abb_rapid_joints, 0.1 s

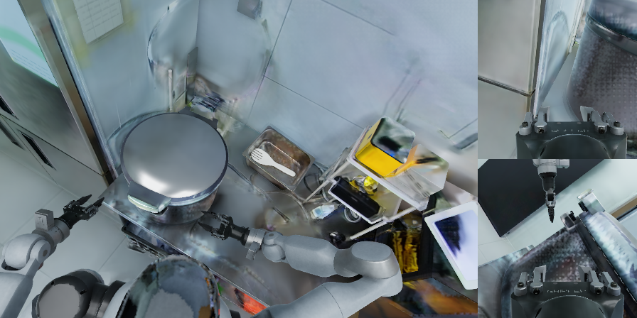R joints -139 -42 53 117 2 28 34, 345 3 209, 17 97 -16, 58 3 81, 52. L joints 138 -62 -82 -133 -63 26 10, 325 411 170, 85 -10 -51, 0 -98 19, 51. Camera -5 -5 1189, 56 -6 -83, 20 -96 21
T_ROB_R: MoveAbsJ [-138.8,-42.3,53.3,116.7,2.1,28.3,34.1], vmax, fine, tool0;
T_ROB_R: g_MoveTo 51.6;
T_ROB_L: MoveAbsJ [138.3,-61.7,-81.9,-133.4,-63.0,26.1,9.7], vmax, fine, tool0;
T_ROB_L: g_MoveTo 50.8;

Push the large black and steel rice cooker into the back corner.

T_ROB_R: MoveAbsJ [-138.1,-46.4,53.7,117.0,12.6,30.9,23.7], vmax, fine, tool0;
T_ROB_R: g_MoveTo 51.0;
T_ROB_L: MoveAbsJ [135.8,-62.0,-71.2,-134.9,-63.1,21.2,-1.0], vmax, fine, tool0;
T_ROB_L: g_MoveTo 50.6;
